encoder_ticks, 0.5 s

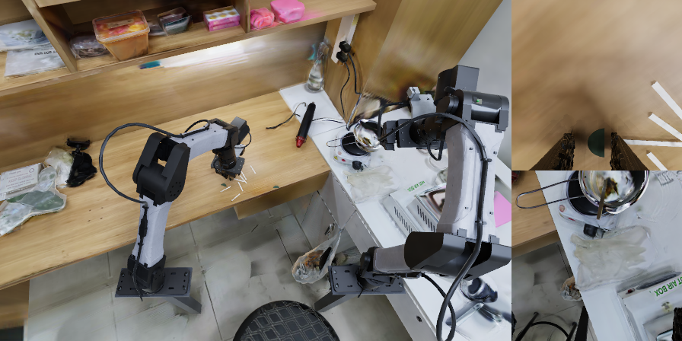R joints -14 78 100 -85 -5 -13, 276 -361 308, 45 -1 -89, -1 -100 1, 94. L joints -30 125 92 -57 0 -14, 356 103 14, 1 0 -100, -30 -95 0, 25. Camera -162 17 857, 54 -1 -84, -1 -100 0
1888,2935,3183,1080,1988,1900,94,1703,3468,3100,1400,2045,1893,25

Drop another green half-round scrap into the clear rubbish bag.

1888,2935,3183,1080,1988,1900,94,1704,3473,3099,1403,2045,1892,0
